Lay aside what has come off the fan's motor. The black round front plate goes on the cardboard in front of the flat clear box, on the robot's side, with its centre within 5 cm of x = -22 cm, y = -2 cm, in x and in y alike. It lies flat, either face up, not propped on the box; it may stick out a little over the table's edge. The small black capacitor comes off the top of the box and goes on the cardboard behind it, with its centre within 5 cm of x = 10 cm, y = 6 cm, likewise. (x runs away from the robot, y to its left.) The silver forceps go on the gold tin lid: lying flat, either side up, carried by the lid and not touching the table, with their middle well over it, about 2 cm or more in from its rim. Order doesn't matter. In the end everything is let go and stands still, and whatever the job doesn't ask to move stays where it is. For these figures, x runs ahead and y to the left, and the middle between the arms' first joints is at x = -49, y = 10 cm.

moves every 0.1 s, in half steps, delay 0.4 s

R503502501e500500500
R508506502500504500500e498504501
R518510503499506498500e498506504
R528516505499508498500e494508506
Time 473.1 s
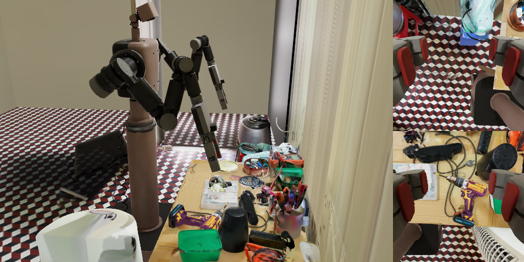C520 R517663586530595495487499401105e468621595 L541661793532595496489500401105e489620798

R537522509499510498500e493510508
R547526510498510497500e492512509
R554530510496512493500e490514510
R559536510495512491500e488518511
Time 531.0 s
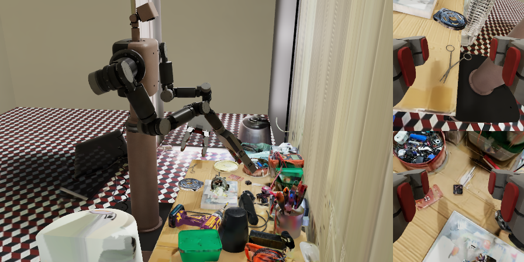C520 R561706670553581524541500409106e459632609 L491711724481553417402481511106e453645804

L499514494490490490500e472504504
L501516497492488491500e471504503
L502516499495490491500e476502502
L501514502496492493500e483502503
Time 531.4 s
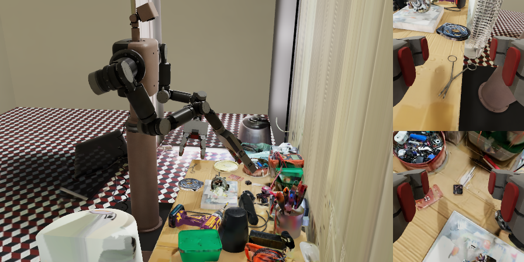C520 R561706670553581524541500409106e459632609 L490713719491541409400493507106e446646805

L501510502497492495500e486500504
L501508502498494497500e489500502
L498506501e498500501
Le500500500
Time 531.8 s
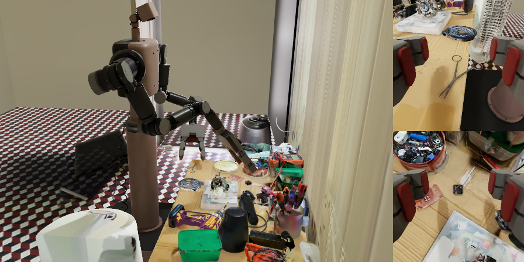C520 R561706670553581524541500409106e459632609 L491716718501536407400501499106e441647806

hold
hold
hold
hold
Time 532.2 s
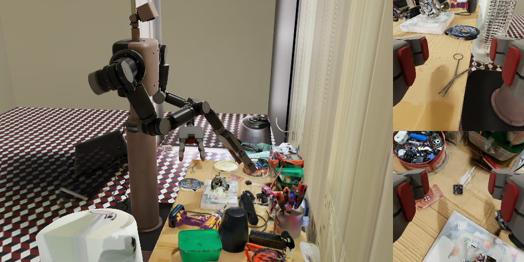C520 R561706670553581524541500409106e459632609 L490718718505534406400503496106e439647806

L501510502500500500460
L504520502500500500460
L504522502500500500481
L502522503500500500481
L502522503
L503522501
L501518502498500501505
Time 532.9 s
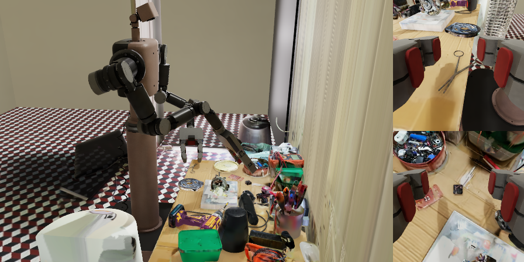C520 R561706670553581524541500409106e459632609 L491721719505534406400503496058e441647807

L501516502
L503514501
L498510501e513496502
L500508500500500500491e507498500
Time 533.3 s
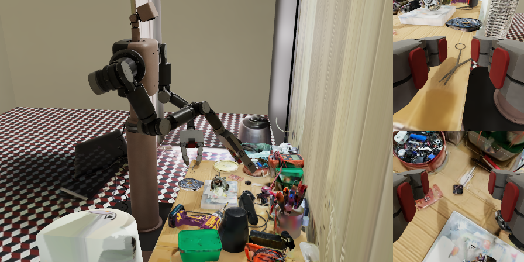C520 R561706670553581524541500409106e459632609 L491725720505534406400503496043e447645808

L500508500500500500494e509498499
L503502498500500500505e498500497
L501500497500500500493e490504494
L499502498501500502495e485506495
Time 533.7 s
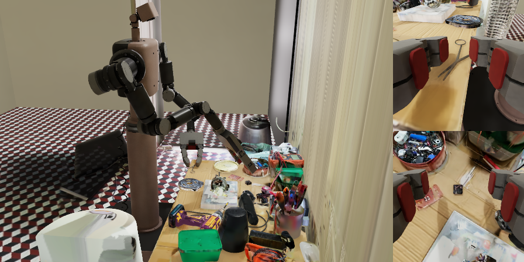C520 R561706670553581524541500409106e459632609 L492728720505534406400503495031e454644809

Le488504495
L499500498500500500496e493504495
L500500496500500500495
hold
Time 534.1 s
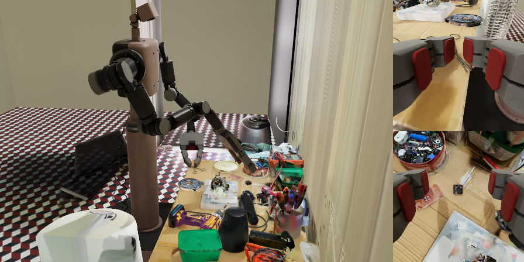C520 R561706670553581524541500409106e459632609 L492729720505534406400503496021e457643810

L501502497500500500495
hold
L499500498500500500506
L499494498e475510496
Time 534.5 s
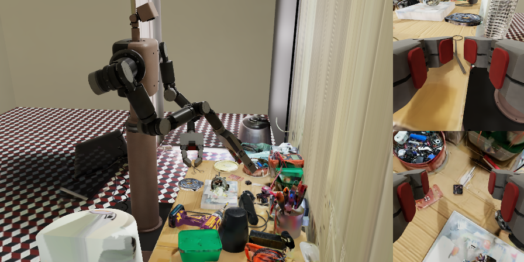C520 R561706670553581524541500409106e459632609 L491729719505534406400503496014e456643809

L500490500500500500505
L497484499
L498478501500500500505
L504472500
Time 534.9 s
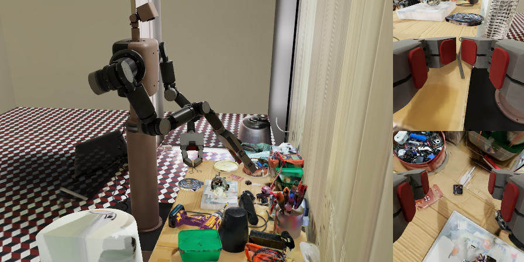C520 R561706670553581524541500409106e459632609 L492729719505535406400503496009e456643809

L499474498
L497474499
L498474501
L500484500
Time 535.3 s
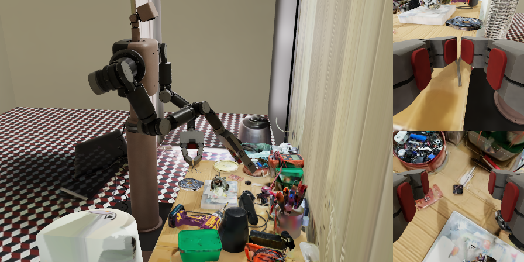C520 R561706670553581524541500409106e459632609 L492725719505534406400503496010e448645808

hold
hold
hold
hold
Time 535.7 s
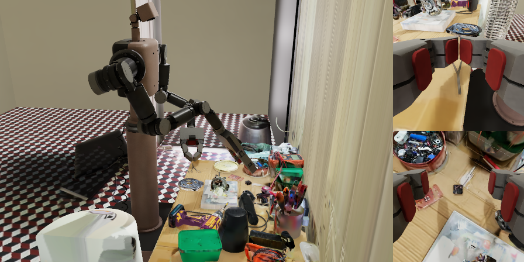C520 R561706670553581524541500409106e459632609 L492719719505534406400503496009e442647807

L502500499497494499540
L503500498496488500540
L502500499496488500534
L499498498497488499521
L502498499497486499507
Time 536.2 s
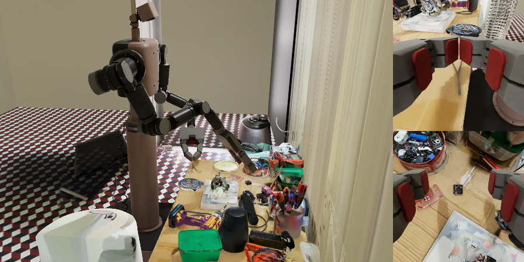C520 R561706670553581524541500409106e459632609 L492719719505534406400503495023e440647807

L502500499496488500500
L502500499496492500500
hold
hold
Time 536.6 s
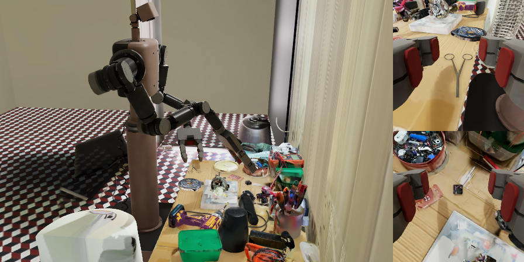C520 R561706670553581524541500409106e459632609 L492719718514531406401503486069e435647805

L500500500502500499505
hold
hold
hold
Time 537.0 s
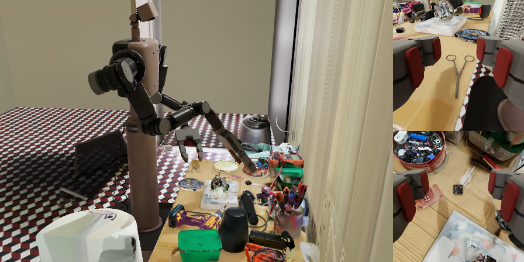C520 R561706670553581524541500409106e459632609 L493719718519529406402503481068e432647804

hold
hold
hold
hold
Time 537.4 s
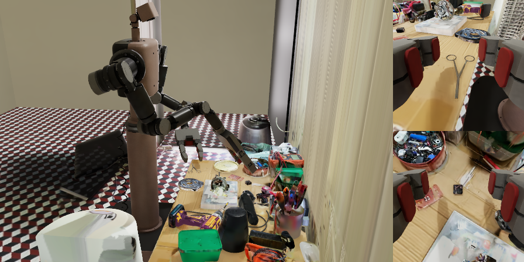C520 R561706670553581524541500409106e459632609 L493719718519530406402503481070e431647804

hold
hold
hold
hold
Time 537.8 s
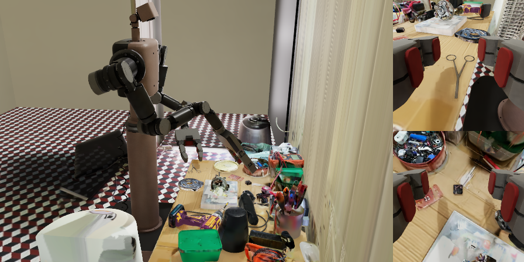C520 R561706670553581524541500409106e459632609 L493719718519530406402503481068e431647804

hold
hold
hold
hold
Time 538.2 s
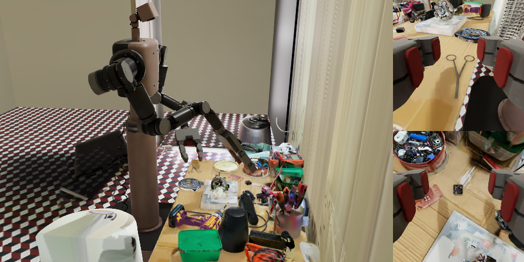C520 R561706670553581524541500409106e459632609 L493719718519530406402503481069e431647804

hold
hold
hold
hold
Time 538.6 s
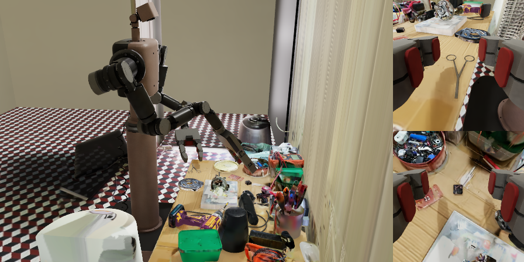C520 R561706670553581524541500409106e459632609 L493719718519530406402503481069e431647804

hold
hold
hold
hold
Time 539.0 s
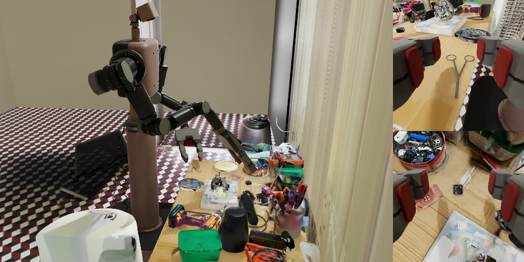C520 R561706670553581524541500409106e459632609 L493719718519530406402503481069e431647804

hold
hold
L500500500500500500505
hold
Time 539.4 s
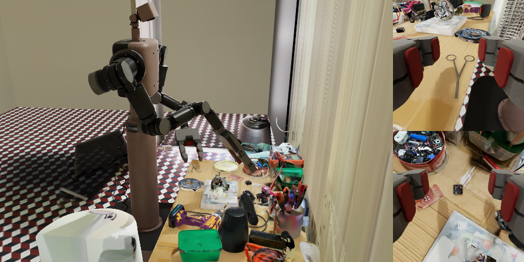C520 R561706670553581524541500409106e459632609 L493719718519530406402503481070e431647804

hold
L500500500500500500505
hold
hold
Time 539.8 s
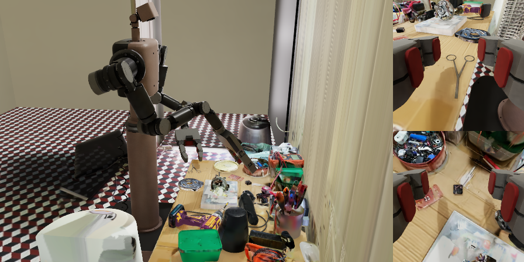C520 R561706670553581524541500409106e459632609 L493719718519530406402503481067e431647804

L500500500500500500505
hold
hold
hold
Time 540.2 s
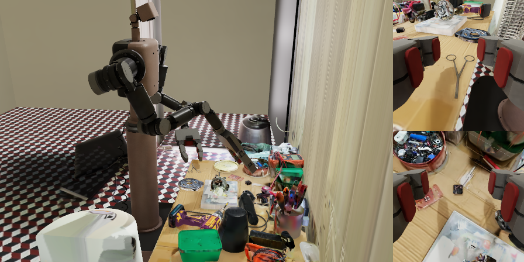C520 R561706670553581524541500409106e459632609 L493719718519530406402503481069e431647804

hold
hold
hold
hold
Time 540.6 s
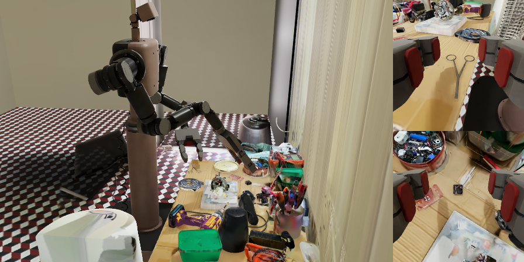C520 R561706670553581524541500409106e459632609 L493719718519530406402503481069e431647804

hold
hold
hold
hold
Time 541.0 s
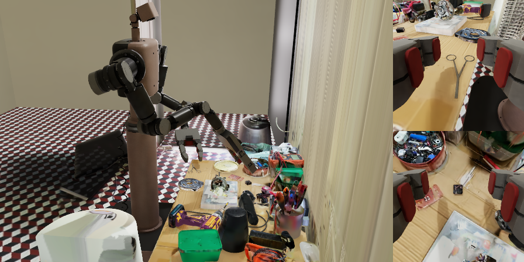C520 R561706670553581524541500409106e459632609 L493719718519530406402503481069e431647804

hold
hold
hold
hold
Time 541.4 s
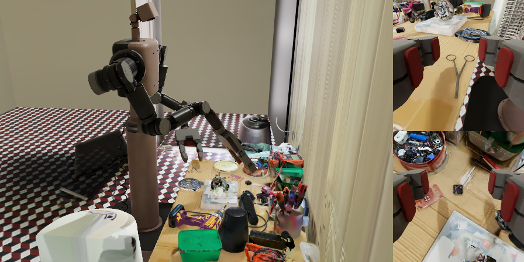C520 R561706670553581524541500409106e459632609 L493719718519530406402503481070e431647804

hold
hold
hold
hold
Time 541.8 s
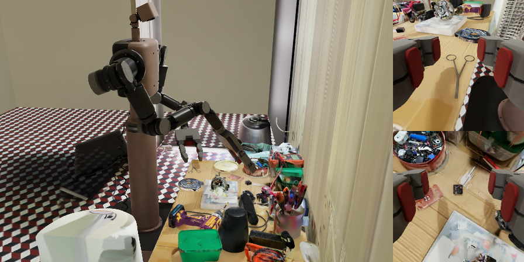C520 R561706670553581524541500409106e459632609 L493719718519530406402503481069e431647804

hold
hold
hold
hold
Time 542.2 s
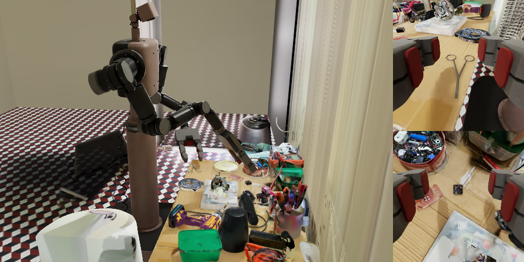C520 R561706670553581524541500409106e459632609 L493719718519530406402503481070e431647804

hold
hold
hold
hold
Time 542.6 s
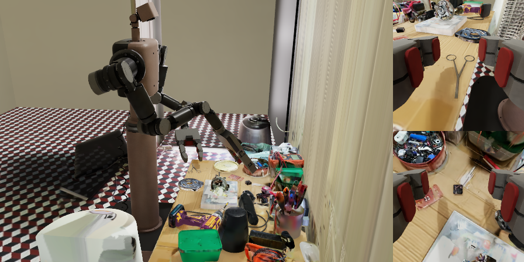C520 R561706670553581524541500409106e459632609 L493719718519530406402503481069e431647804

L500500500500500500505
hold
hold
hold
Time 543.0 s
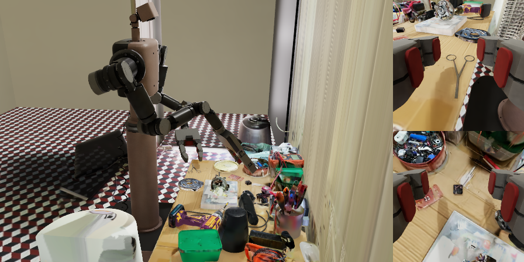C520 R561706670553581524541500409106e459632609 L493719718519530406402503481069e431647804

hold
hold
L500500500500500500505
hold
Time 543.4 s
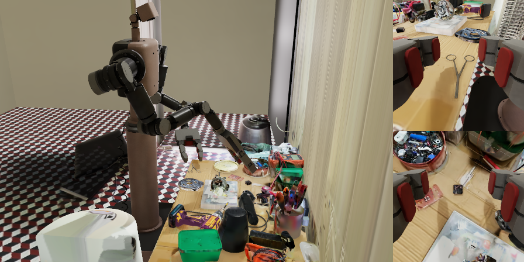C520 R561706670553581524541500409106e459632609 L493719718519530406402503481069e431647804

hold
L500500500500500500505
hold
hold
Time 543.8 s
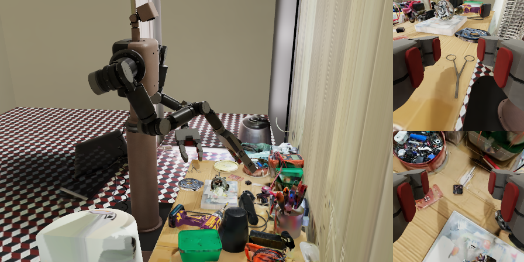C520 R561706670553581524541500409106e459632609 L493719718519530406402503481067e431647804

hold
hold
hold
hold
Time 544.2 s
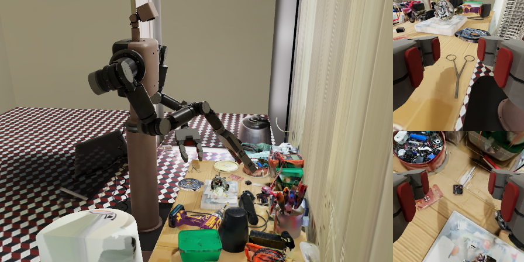C520 R561706670553581524541500409106e459632609 L493719718519530406402503481070e431647804

hold
hold
hold
hold
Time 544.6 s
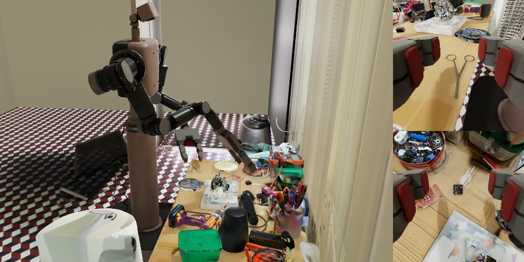C520 R561706670553581524541500409106e459632609 L493719718519530406402503481069e431647804

hold
hold
hold
L500500500500500500505
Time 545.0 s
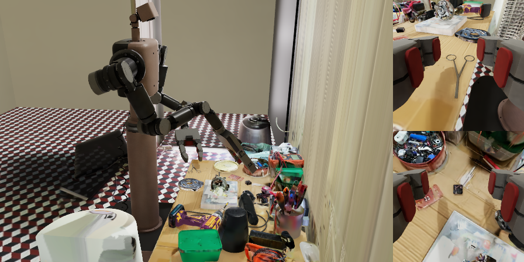C520 R561706670553581524541500409106e459632609 L493719718519530406402503481069e431647804

hold
hold
L500500500498500501505
hold
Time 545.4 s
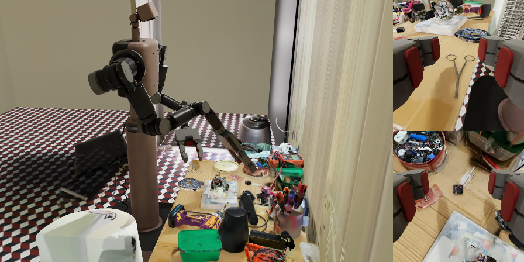C520 R561706670553581524541500409106e459632609 L493719718519530406402503481069e431647804

hold
L500500500500500500505
hold
hold
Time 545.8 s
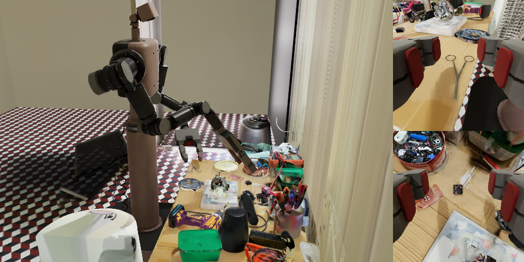C520 R561706670553581524541500409106e459632609 L492719718519529406402503481068e431647804

hold
hold
hold
hold
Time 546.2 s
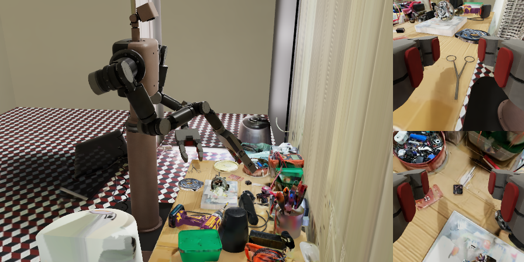C520 R561706670553581524541500409106e459632609 L493718718519529406402503481070e432647804

hold
L500500500500500500506
hold
L500510500500502500466
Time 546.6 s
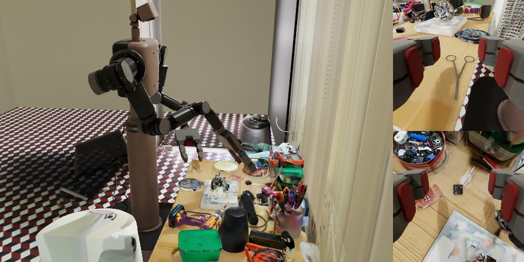C520 R561706670553581524541500409106e459632609 L493719718519529406402503481068e432647804

L500520500500502500470
L503520501
L502520499500500500509
L502522499
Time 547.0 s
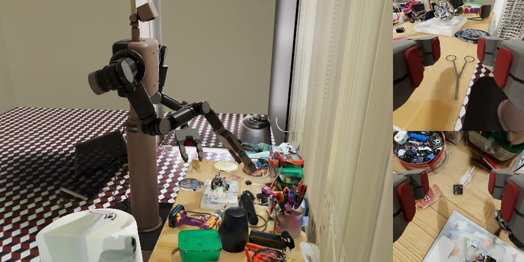C520 R561706670553581524541500409106e459632609 L492719718519529406402503481052e432647804

L501522502
L501518502500500500507
L503516501
L500514500
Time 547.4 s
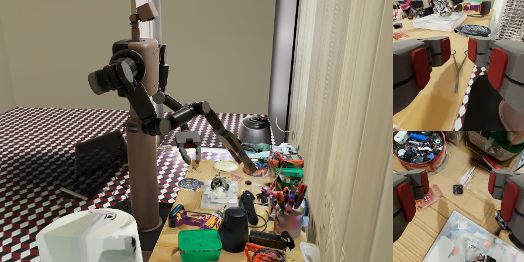C520 R561706670553581524541500409106e459632609 L493724718518529406402503482030e438647805

L503510501500500500506
L503508501
L503506501e517496502
L502502499500500500496e507498500
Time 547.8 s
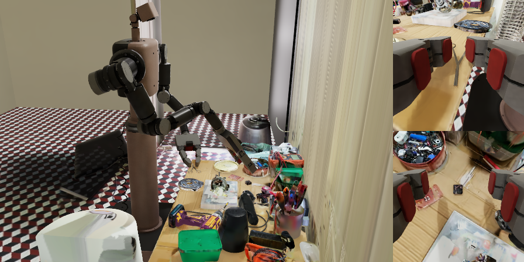C520 R561706670553581524541500409106e459632609 L493727718518529406402503482032e445646807

L501502497501500502492
L499502498500500500492
L501500497
L501502497500500500496
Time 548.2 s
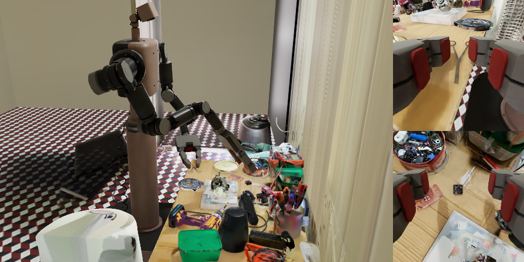C520 R561706670553581524541500409106e459632609 L493729718518529406402503482031e451645808

L502502496500500500494
L501500497500500500505
L499500498500500500505
L499496498
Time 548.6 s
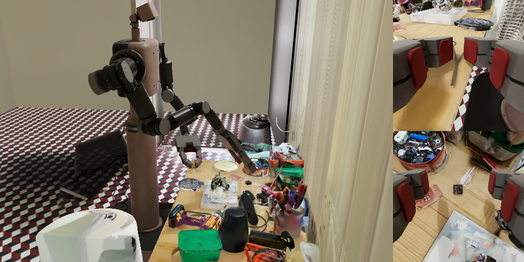C520 R561706670553581524541500409106e459632609 L493729717519529406402503481013e451644808

L500490500500500500506
L501482502
L497476499500500500506e443510485
L497474499
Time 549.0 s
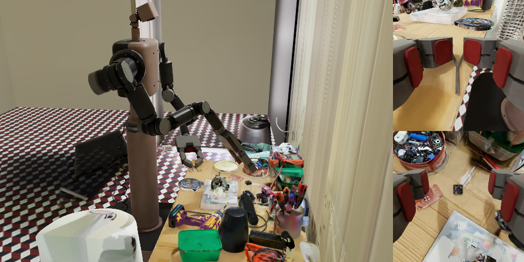C520 R561706670553581524541500409106e459632609 L493729717518529406402503482009e451645808

L500474500500500500506
L497474499500500500505
L497474499
L500484500
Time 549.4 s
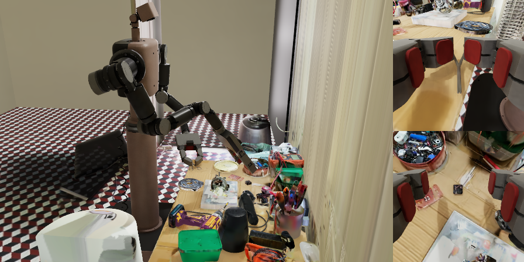C520 R561706670553581524541500409106e459632609 L493725717518530406402503482008e441647806

L500496500500500500506
hold
hold
hold
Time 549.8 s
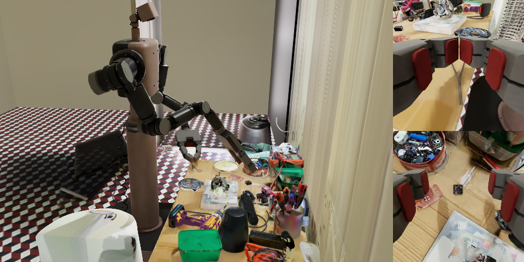C520 R561706670553581524541500409106e459632609 L493720717518529406402503482009e434647804

hold
L499506505500498500527
L497512511499496498527
L497512511499496498509
L498512508
L500512507500498500500
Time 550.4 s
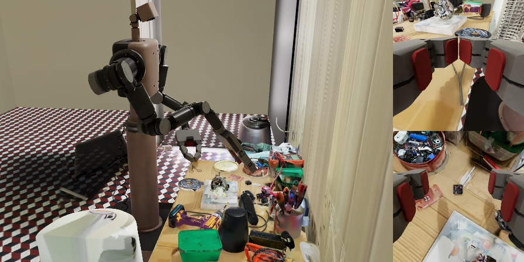C520 R561706670553581524541500409106e459632609 L493720717518529406402503482018e434647804

L498512508500496500508
L499508505
L500508504
L500510504499498498506
